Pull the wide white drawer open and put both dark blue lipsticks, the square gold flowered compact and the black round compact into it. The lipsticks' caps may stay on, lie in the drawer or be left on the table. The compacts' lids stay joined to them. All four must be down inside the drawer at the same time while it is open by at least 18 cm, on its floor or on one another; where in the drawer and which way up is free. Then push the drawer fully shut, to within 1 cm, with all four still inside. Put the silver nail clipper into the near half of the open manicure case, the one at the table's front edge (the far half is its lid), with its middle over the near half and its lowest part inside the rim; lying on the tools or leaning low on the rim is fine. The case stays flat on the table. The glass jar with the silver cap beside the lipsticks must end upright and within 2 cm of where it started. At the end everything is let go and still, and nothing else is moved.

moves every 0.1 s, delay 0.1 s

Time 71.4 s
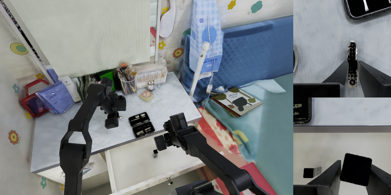C552 R534681333484587547595500532019 L466682360523597508511506401009

hold
hold
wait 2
R499506500 L506499498
R497512500 L511499495501499499492
R496515500 L513499494
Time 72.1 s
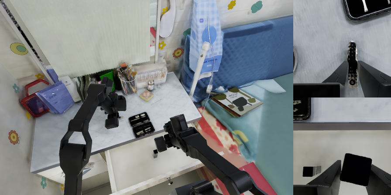C552 R533682333484587547595500532019 L467682359524597508512506401009

R497515499 L513501494501498499492
R497515500 L513500494
R497515500 L513500494500497499492
R496515500 L514499494
R497515499 L513499494501497499492
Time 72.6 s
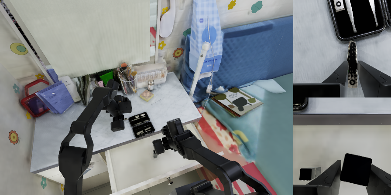C552 R532689333484587548595500532019 L474682357525596511515507401009

R497515499 L514499494
R497514500 L513499494501498500492
R497515500 L514499494501498500492
R497515500 L514500494501498499492
R498515499 L514500494
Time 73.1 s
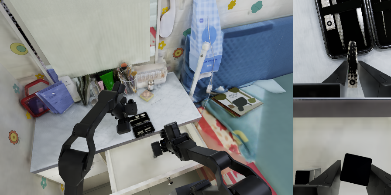C552 R530697333484587548595500532019 L480681354524596513518509402009

R498515499 L513500493500498499492
R499515499 L513500493
R499515500 L514500494501498499492
R499515500 L514499494
R499515500 L514500494501498500492
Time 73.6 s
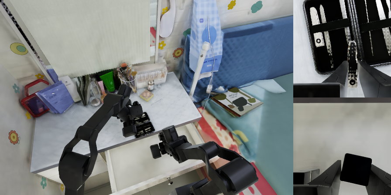C552 R529704332484587548595500532019 L487681351525596515521510403009

R500515499 L513500494500497500492
R501514499 L513500494500497499492
R500512499 L513499493
R500511499 L514499493501498499492
R500509500 L514499494
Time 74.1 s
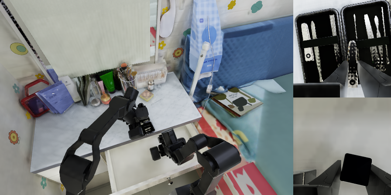C552 R529711332484587548595500532019 L494681348525595517525510404009

R501507500 L514500494501498499492
R501505499 L512502495500498500492
R500503499 L511505494498498501492
R500501500499500500527 L507508497497499502492
R500500500499500500527 L504510498496500502492
